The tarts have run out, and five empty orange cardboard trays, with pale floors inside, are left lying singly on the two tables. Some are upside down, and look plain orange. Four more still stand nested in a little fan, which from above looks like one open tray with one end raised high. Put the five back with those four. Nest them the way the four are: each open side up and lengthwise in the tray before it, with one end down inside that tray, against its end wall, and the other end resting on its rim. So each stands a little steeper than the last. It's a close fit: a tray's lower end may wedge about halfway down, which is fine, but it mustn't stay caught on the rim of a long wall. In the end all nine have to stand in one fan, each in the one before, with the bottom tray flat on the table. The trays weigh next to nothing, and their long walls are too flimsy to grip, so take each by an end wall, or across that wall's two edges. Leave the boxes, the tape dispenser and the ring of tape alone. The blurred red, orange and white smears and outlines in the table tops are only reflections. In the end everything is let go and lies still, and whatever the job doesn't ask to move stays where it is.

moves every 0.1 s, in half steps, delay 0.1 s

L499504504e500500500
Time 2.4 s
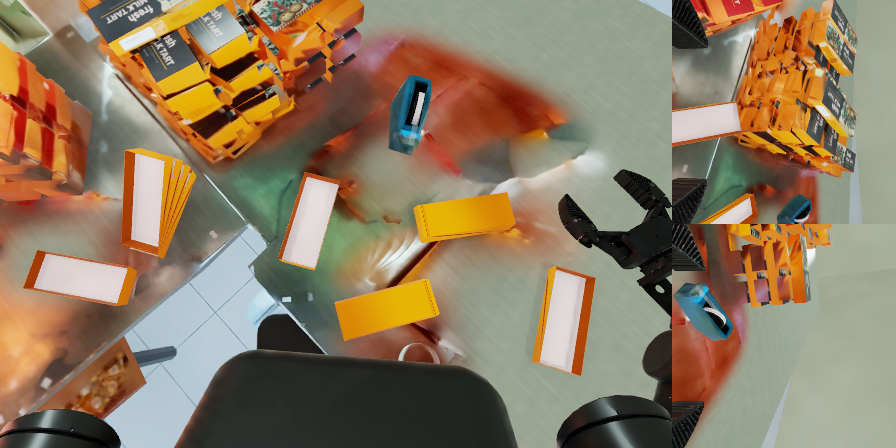C576 R606659306460527588591502541105e592637173 L363624272535557574590502456105e393626175

L499520516496498497500e496498501
L503542533492496497500e493494505
L505566545488494496500e491492507
L509590552485492495500e489490506
L514614551481490495500e487488508
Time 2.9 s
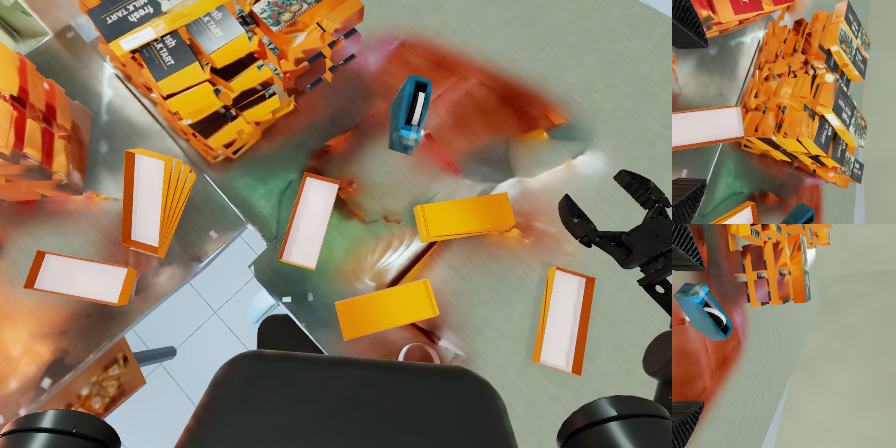C576 R606659306460527588591502541105e592637173 L362636282532561573592498461105e391625176

L519636544474490496500e484488510
L522658528468490497500e484488511
L527670509465490500500e484488511
L529680485463488506500e487488508
L529682460460490510500e487488508
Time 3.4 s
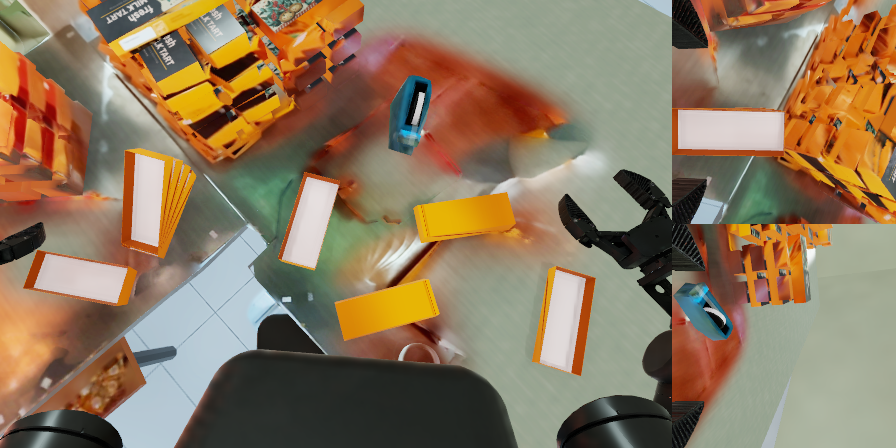C576 R606659306460527588591502541105e592637173 L366674288523578558596492474105e388622179

L529676438458492511500e487488508
L523662421460494511500e488488508
L519640410461496514500e491490507
L512618405465498514500e493492505
L510592415471500513500e493492503
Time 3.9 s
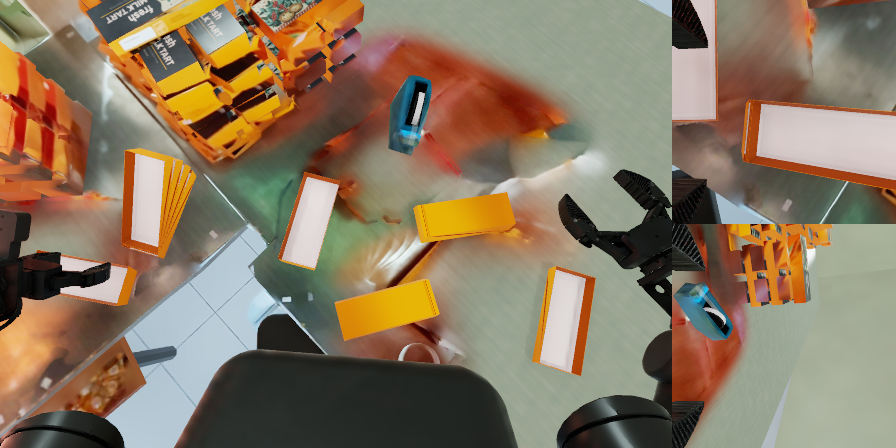C576 R606659306460527588591502541105e592637173 L370711270509595531598497482105e385620180

L506566430478500511500e496494501
L503538456487500506500e498496502
L501516480493500503500e498498500
L499504492
L500502498
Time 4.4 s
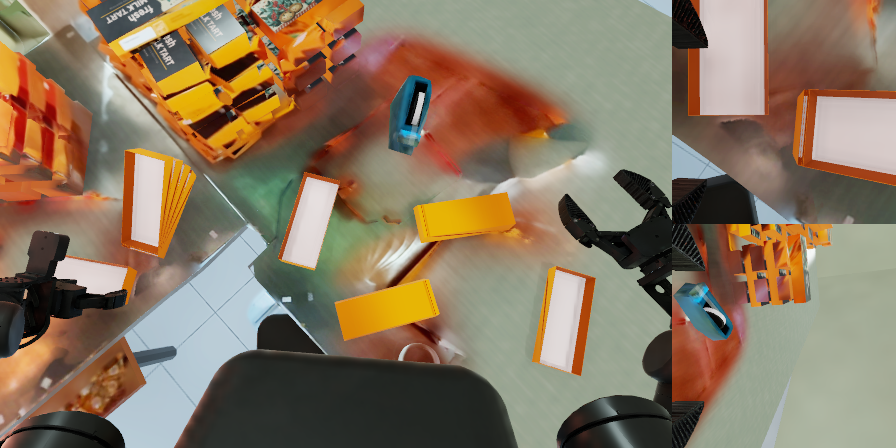C576 R606659306460527588591502541105e592637173 L371721260504598520598500482105e385619181

hold
hold
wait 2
L500512502500500500460
L501524504500500500460
L501528506500500500460
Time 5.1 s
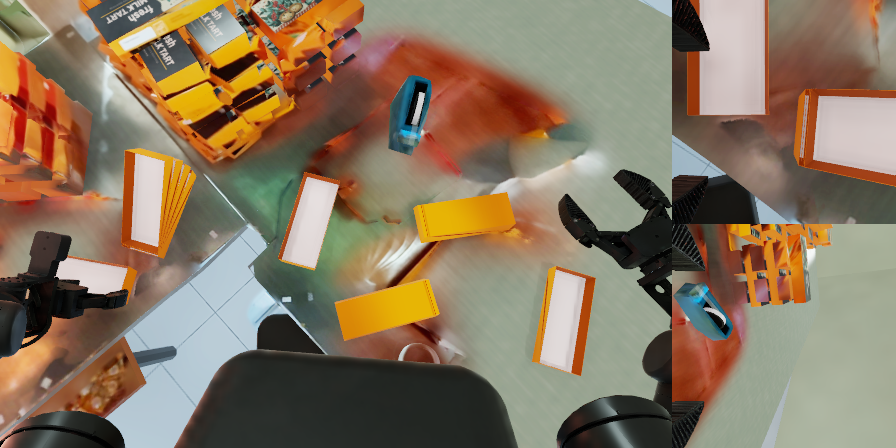C576 R606659306460527588591502541105e592637173 L371723261503598520598500482087e385619182

L503528507500500500460
L503530507500500500468
L503528507500500498478
L501528506500500500489
L501530506
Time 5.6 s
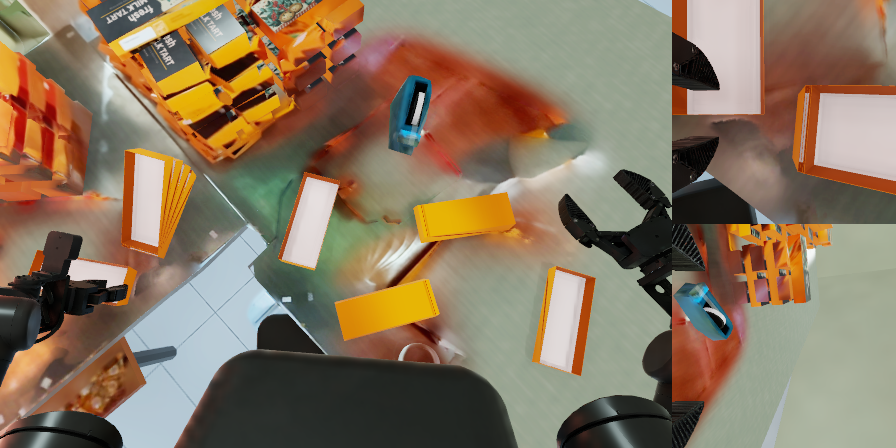C576 R606659306460527588591502541105e592637173 L371730262504598520598500482039e386623185

L503530507
L503530507
L503528507
L503528507500500498489
L501528506500500500489
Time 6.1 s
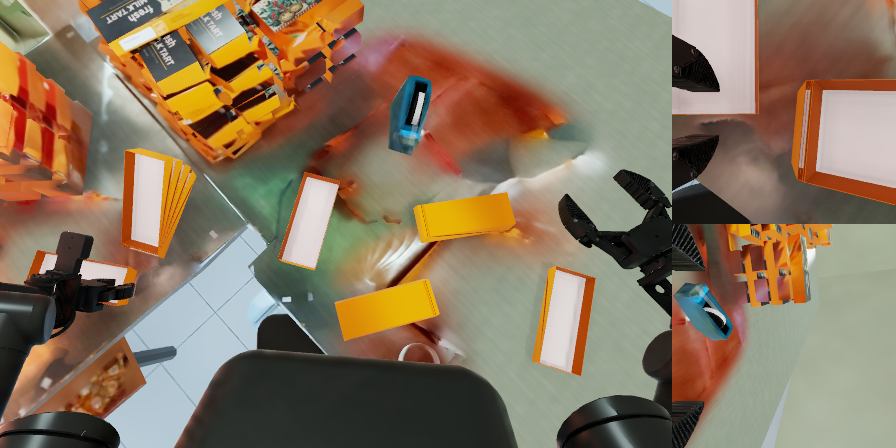C576 R606659306460527588591502541105e592637173 L371737264504598520598500482036e387626188

L501520504500500500492
L504512503500500500470
L502508502502500500471
L502506502502500500481
hold
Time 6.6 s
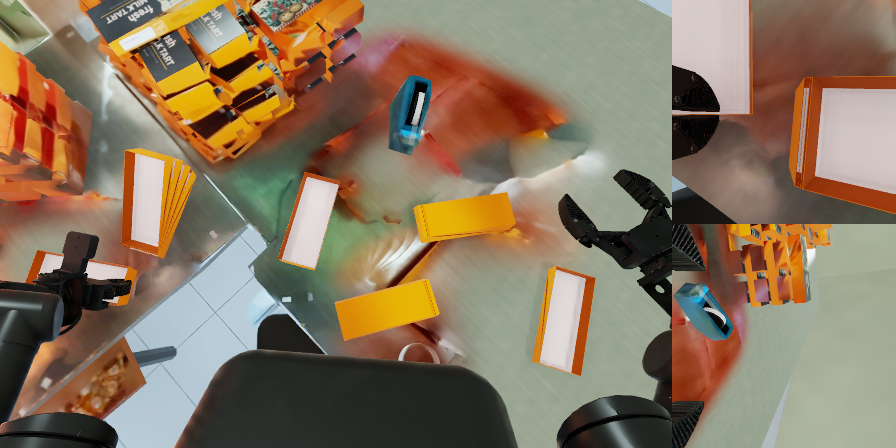C576 R606659306460527588591502541105e592637173 L372740264504598521598500482002e388627189

L500498498
L500494498
L500474498
L500458500
L498438502
L498428500
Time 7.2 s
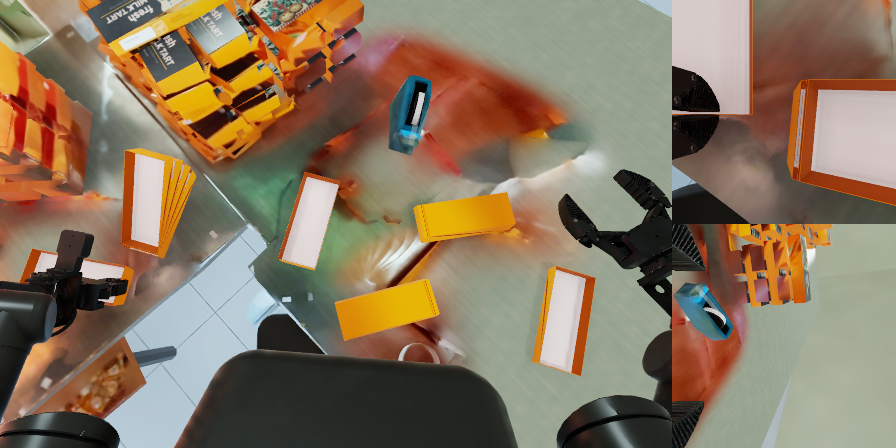C576 R606659306460527588591502541105e592637173 L372732264504598520598500482002e387625187

L503420494502498502499
L508420487506494503499
L508452491504496503499
L501486494
hold
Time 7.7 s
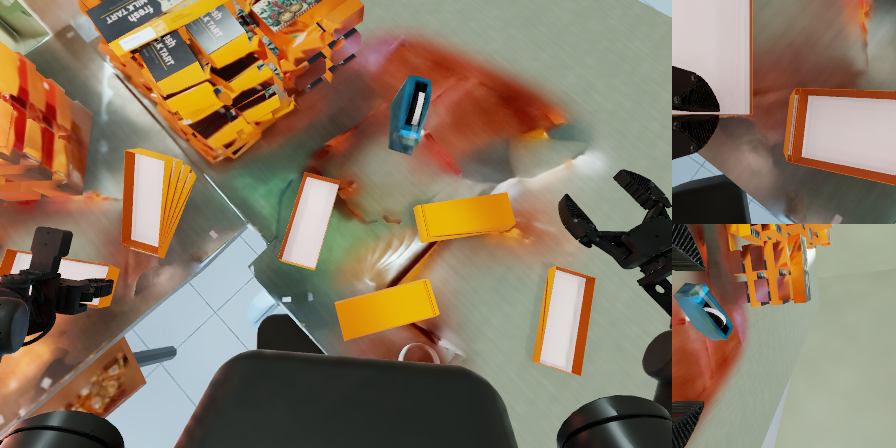C576 R606659306460527588591502541105e592637173 L373719263501598522599502485002e386621181

hold
hold
L503498507502500498499e503500496
L509496522509496497499e504506499
L519490546517492497499e510512500
L525484571523486494499e514520502
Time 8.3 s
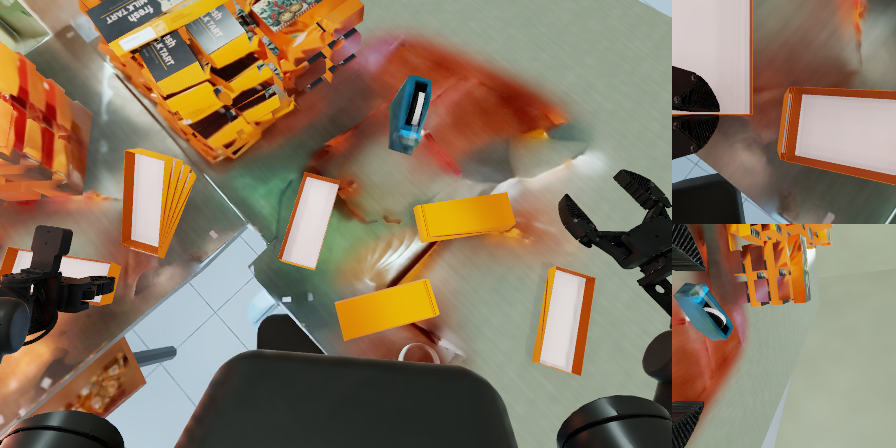C576 R606659306460527588591502541105e592637173 L375718267502596527599502488002e387622181

L529474592530482491499e517526507
L529462606536476490499e521530508
L527448616538468488499e525534510
L523436619539462484499e528538515
L514424620539458482499e531540519
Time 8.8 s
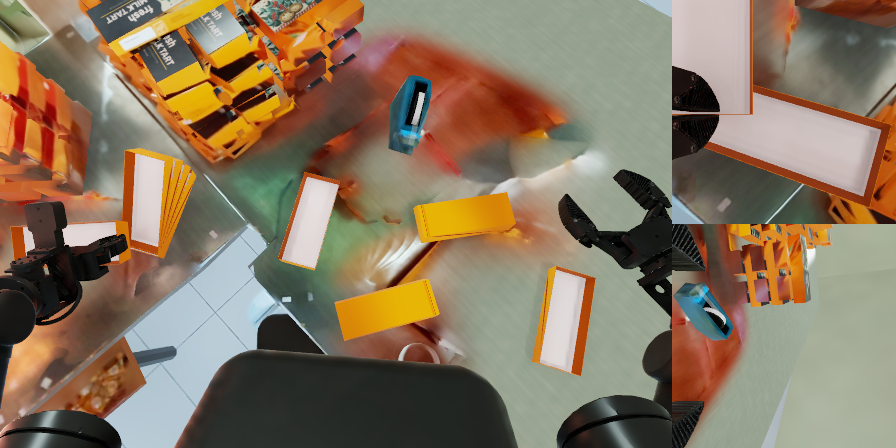C576 R606659306460527588591502541105e592637173 L382707293500583556599492512002e393629183

L506418612536452478499e533542522
L499414601533448473499e536542526
L494414586530446468499e538540529
L492422570524446464499e537538531
L493434554517450460499e537536535
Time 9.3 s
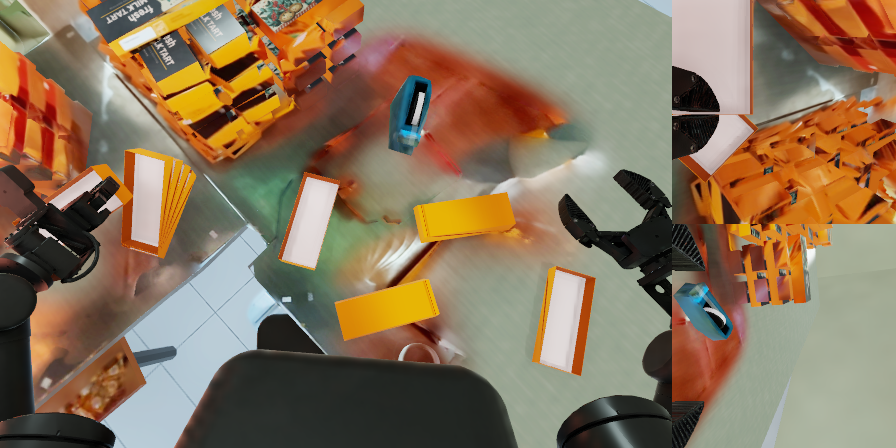C576 R606659306460527588591502541105e592637173 L382687316488567573578461549002e401639189

L500446538511454457499e536532537
L505458529505458456499e534530536
L515468521501466458499e533526536
L522474516499474459499e529522533
L525482510498478463499e526518529
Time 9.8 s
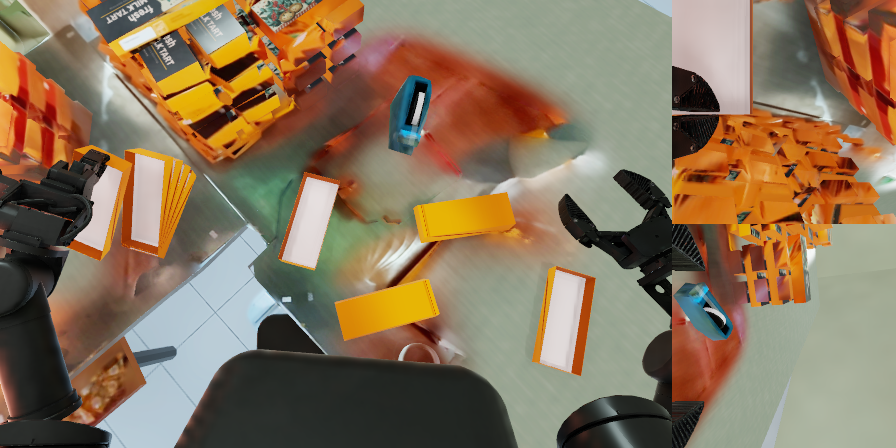C576 R606659306460527588591502541105e592637173 L385678322489571570537438569002e409646197

L523486506497484469499e522514524
L522490504498490475499e517510519
L512492504500494486499e508506512
Le503502505
hold
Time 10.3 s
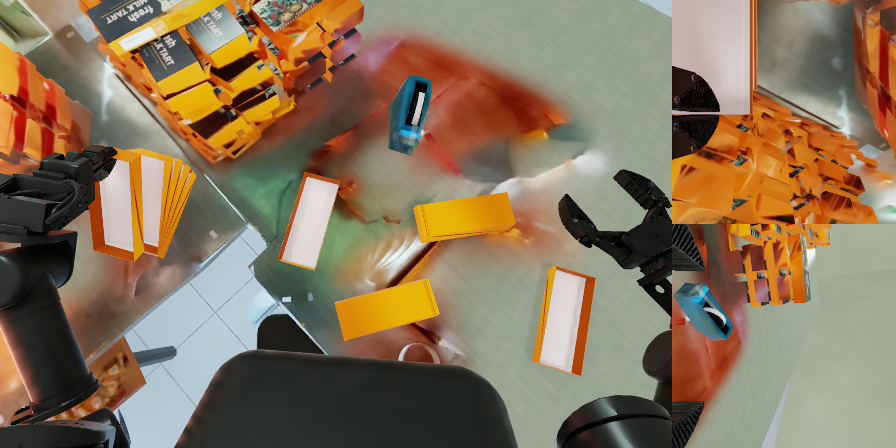C576 R606659306460527588591502541105e593637175 L389676323496573568520434572002e413648201

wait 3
R493522515493492491500
R485546528487484484500
R480552537483478479500
R480554537483478479500
R480552537484478477500
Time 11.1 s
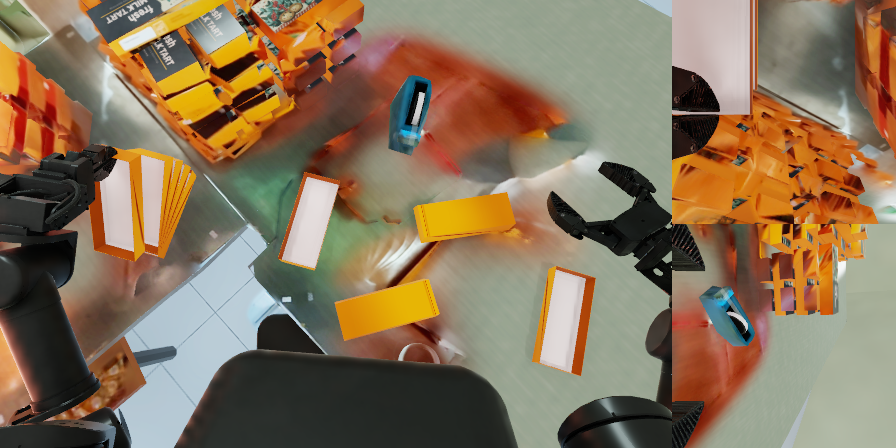C576 R603669312454542578585494553105e601634182 L389676323496573568520434572002e413648201

R480554535484480477500
R481552531484478477500
R481552529484478477500
R486552526484480477500
R486552524486480477500
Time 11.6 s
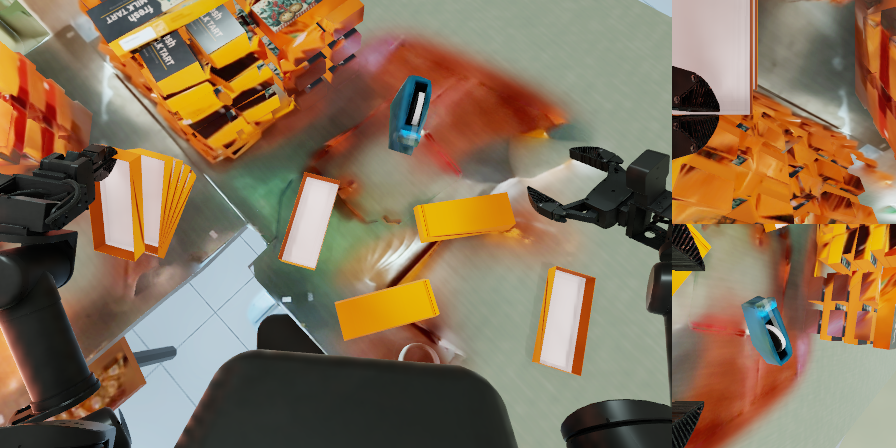C576 R599682319452562562572487568105e612630196 L389676323496573568520434572002e413648201

R489552518486478475500
R489552514486478475500
R492550511486478475500
R493550507486478475500
R497546504486478475500
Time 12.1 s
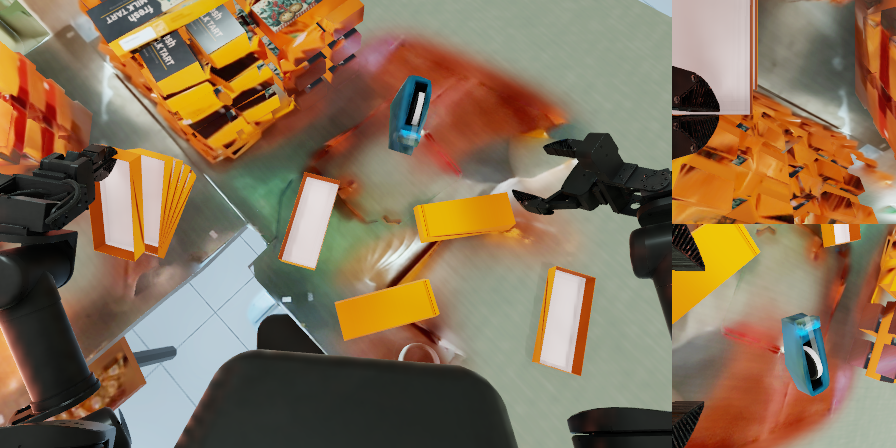C576 R597696322458579545554482582105e617626210 L389676323496573568520434572002e413648201

R500546502486476477500
R504544499486476475500
R509544495488476476500
R510542491488476476500
R514544488488476476500
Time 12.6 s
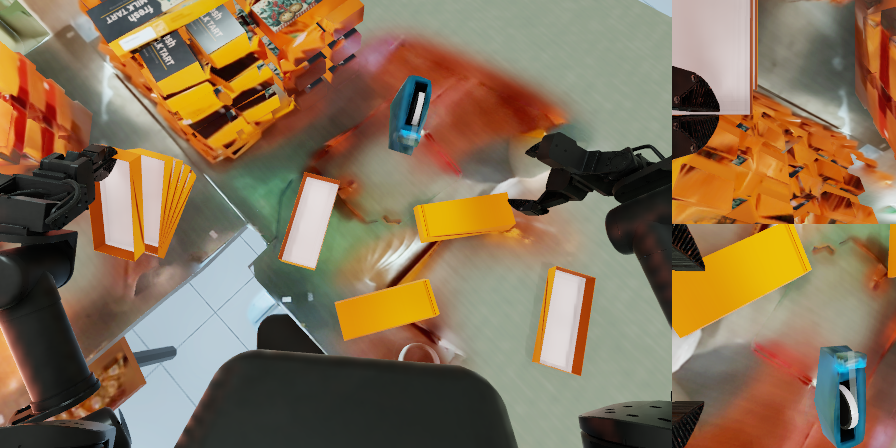C576 R599707321469592526531484594105e617624221 L389676323496573568520434572002e413648201

R514542488488474478500
R517542485488474478500
R519542485488476478500
R519544483488474478500
R519538483489476480500
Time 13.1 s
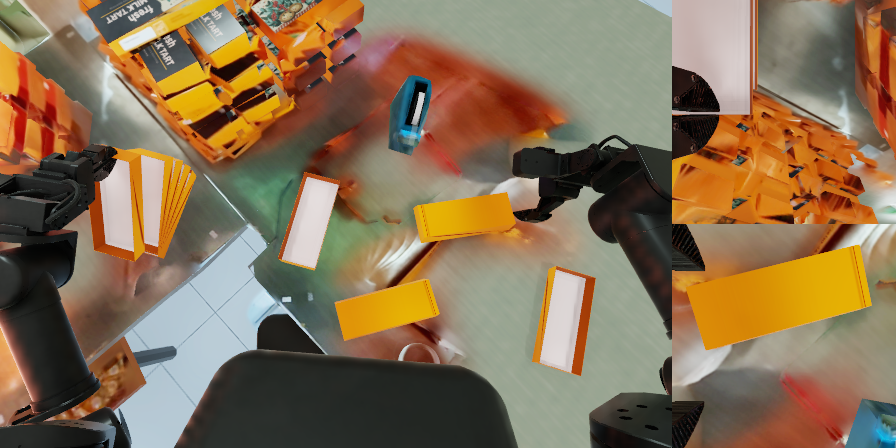C576 R604718317485598511506490599105e615624229 L389676323496573568520434572002e413648201

R515532484490480484500
R512526488492484488500
R507516493495492493500
R507512495497494495500
R507512495497492493500
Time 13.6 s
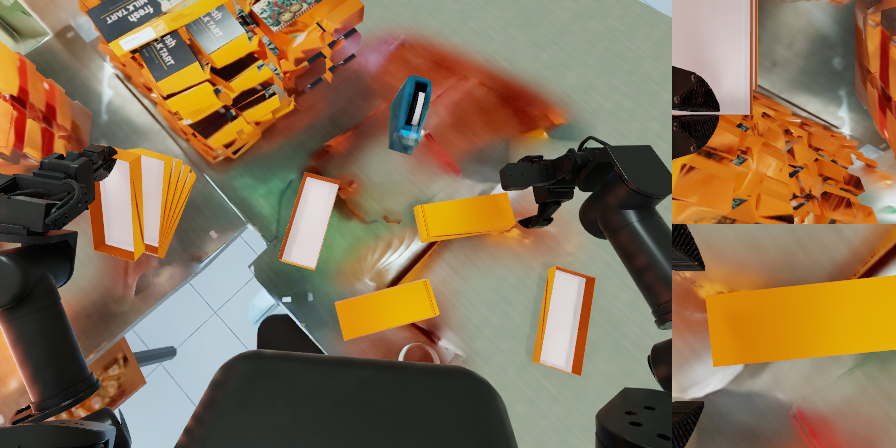C576 R607724314494600504493496600105e613625233 L389676323496573568520434572002e413648201

R507514493497492493500
R505514493497492495500
R507512493497492495500
R507512495497492493500
R505510497497494495500
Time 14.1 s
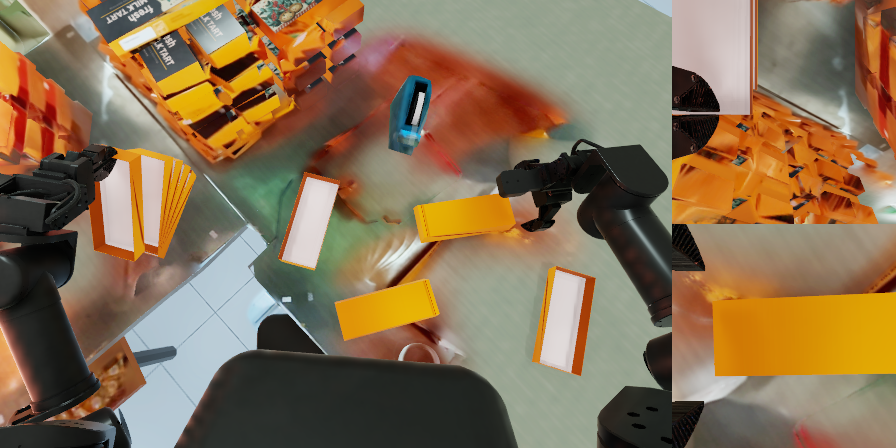C576 R610727312499600501486499599105e612625234 L389676323496573568520434572002e413648201

R500506498
hold
hold
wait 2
R498508500 L499510504
R498514502 L501522508
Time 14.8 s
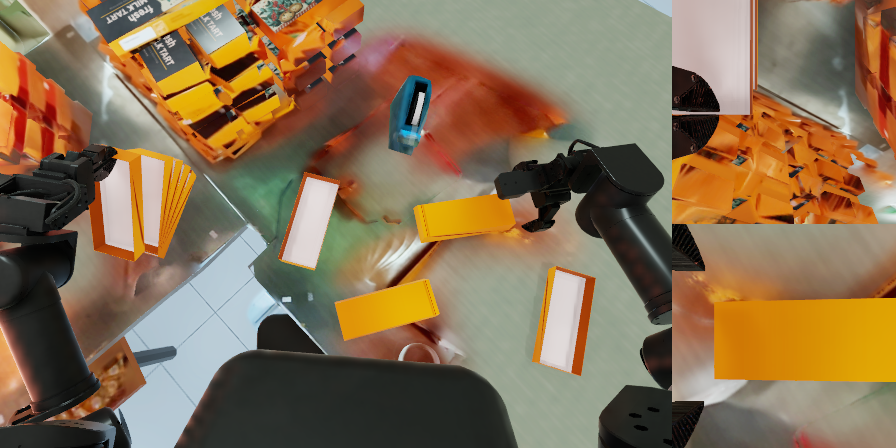C576 R610728312500600500485500599105e611626235 L389677323496573568520433572002e413649201

R498516502 L503530509
R500516502 L505532509
R500516502 L505530509
R497518504 L505530509
R497516504 L505530509e491496503
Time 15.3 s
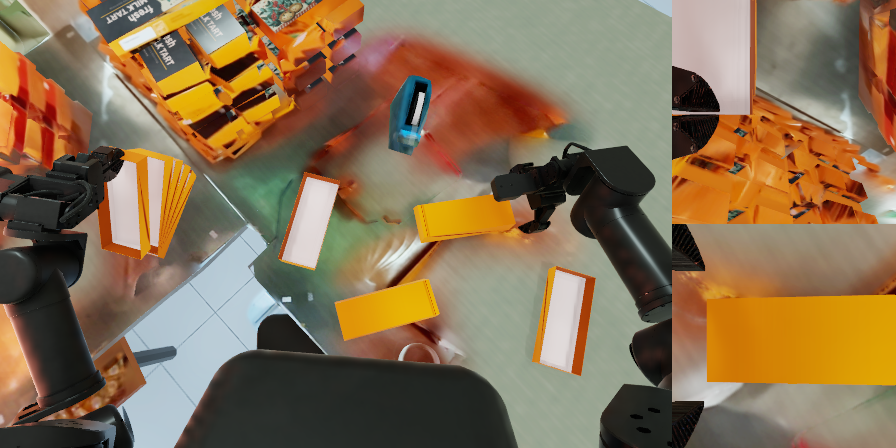C576 R609732312500600500485500599105e609627237 L389684325496573568520433572002e414649202

R500512502 L505524507e489496502
R500518502 L504520503498502502499
R500526502 L503520505
R498530500 L501520506
R500530500 L503518507498502500499
